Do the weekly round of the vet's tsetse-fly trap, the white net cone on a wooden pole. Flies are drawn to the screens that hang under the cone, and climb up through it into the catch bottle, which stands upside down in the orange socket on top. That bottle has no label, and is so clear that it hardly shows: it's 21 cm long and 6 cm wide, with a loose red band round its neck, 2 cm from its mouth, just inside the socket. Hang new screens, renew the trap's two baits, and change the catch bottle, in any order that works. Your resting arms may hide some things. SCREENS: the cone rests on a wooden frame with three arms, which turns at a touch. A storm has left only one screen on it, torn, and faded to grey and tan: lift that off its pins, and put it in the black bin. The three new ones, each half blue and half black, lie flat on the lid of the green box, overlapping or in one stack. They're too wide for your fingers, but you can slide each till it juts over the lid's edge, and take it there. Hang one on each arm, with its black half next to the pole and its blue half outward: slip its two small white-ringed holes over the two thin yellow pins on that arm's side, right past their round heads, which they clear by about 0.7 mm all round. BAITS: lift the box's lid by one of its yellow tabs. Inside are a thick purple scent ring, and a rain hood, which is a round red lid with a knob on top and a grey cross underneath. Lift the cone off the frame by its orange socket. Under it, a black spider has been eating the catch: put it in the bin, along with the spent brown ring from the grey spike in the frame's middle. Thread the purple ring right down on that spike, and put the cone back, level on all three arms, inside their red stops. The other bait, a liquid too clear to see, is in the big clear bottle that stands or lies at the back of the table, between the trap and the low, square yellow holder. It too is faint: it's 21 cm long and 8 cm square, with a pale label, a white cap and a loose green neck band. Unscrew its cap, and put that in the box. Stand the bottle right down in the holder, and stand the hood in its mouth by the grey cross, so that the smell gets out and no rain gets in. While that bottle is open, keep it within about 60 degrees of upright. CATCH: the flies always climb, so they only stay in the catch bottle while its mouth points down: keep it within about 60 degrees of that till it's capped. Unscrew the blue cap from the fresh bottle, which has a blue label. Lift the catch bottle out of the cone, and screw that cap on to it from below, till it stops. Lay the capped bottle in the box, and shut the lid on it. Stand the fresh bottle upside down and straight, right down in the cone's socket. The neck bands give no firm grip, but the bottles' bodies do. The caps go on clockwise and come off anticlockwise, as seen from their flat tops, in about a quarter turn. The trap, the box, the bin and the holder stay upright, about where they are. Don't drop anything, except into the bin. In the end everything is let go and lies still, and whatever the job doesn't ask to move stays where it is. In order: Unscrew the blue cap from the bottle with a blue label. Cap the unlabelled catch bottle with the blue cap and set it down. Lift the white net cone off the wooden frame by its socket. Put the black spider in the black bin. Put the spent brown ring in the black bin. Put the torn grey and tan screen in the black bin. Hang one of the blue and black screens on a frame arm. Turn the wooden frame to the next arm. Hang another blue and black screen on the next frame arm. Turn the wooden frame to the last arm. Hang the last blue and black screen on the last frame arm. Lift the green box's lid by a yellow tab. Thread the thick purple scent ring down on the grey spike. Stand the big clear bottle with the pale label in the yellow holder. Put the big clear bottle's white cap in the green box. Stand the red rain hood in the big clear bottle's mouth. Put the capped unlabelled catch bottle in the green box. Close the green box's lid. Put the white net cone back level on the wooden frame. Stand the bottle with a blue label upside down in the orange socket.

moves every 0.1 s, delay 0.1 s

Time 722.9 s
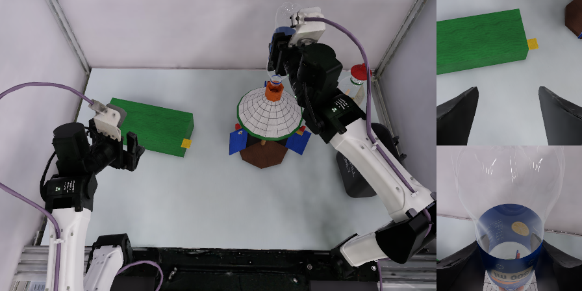C559 R533633402483497598599500517050 L445677360535541585592502461066

R500511497
R501507496504500502490
R501506496504500502490
R501509496503500502490
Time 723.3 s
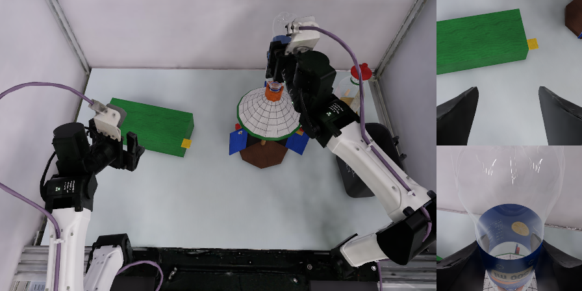C559 R533639402483499598599499517050 L445677360535541585592502461066

R501511496502500501490
R501509496
R501504496
R501504497
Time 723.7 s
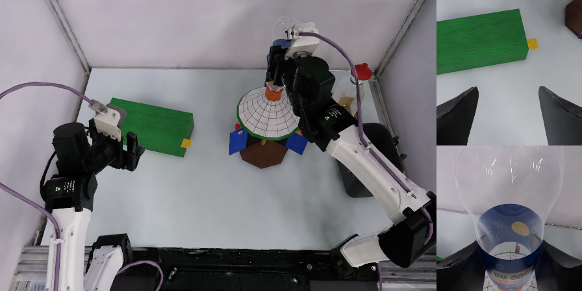C559 R533641402483497598599499517050 L445677360535541585592502461066

R500504497
R500504497
R500504497
R500504497
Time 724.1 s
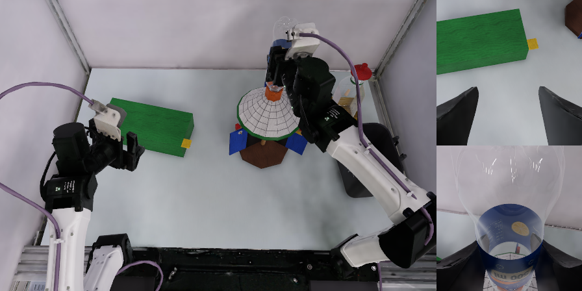C559 R533641402483497598599500517050 L445677360535541585592502461066

R500504498
R499504499
R499504499
R499504499
